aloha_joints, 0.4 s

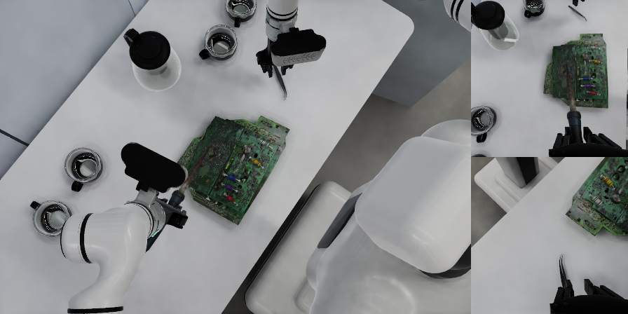R joints 51 91 -123 -46 -104 -79 62, 345 -241 71, -13 13 -98, 70 71 0, 23. L joints -54 -72 129 90 94 76 -150, 337 145 186, 3 -23 -97, -99 -16 0, 19. Camera 187 144 1024, 12 -17 -98, -82 -57 0
[-0.948, -1.259, 2.249, 1.575, 1.642, 1.321, -2.624, 0.32, 0.887, 1.587, -2.150, -0.804, -1.810, -1.375, 1.074, 0.39]

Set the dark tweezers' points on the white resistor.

[-0.948, -1.259, 2.248, 1.575, 1.642, 1.321, -2.625, 0.00, 0.889, 1.588, -2.155, -0.764, -1.807, -1.373, 0.984, 0.41]
